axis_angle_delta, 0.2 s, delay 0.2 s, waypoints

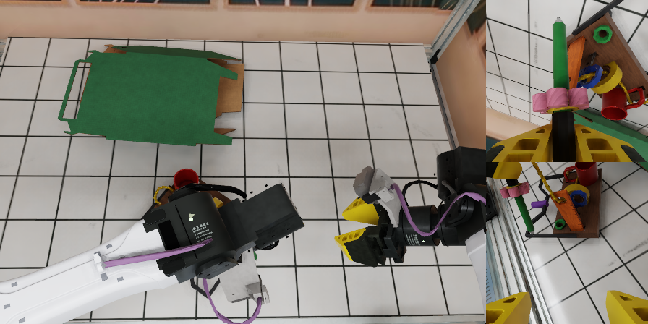R 192 -204 228, 18 76 -62, 86 -43 -29, 50. L 198 -31 224, 40 -16 -90, -19 95 -25, 13. Camera 1 -4 859, 44 -5 -90, -3 -100 5

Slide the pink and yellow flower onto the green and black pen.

right position: 0.0 0.0 0.0; rotation: -0.60 0.54 -0.59 0.5; gripper: 5.0
left position: 1.7 1.2 -2.7; rotation: 0.75 -0.66 -0.05 18.7; gripper: 0.0
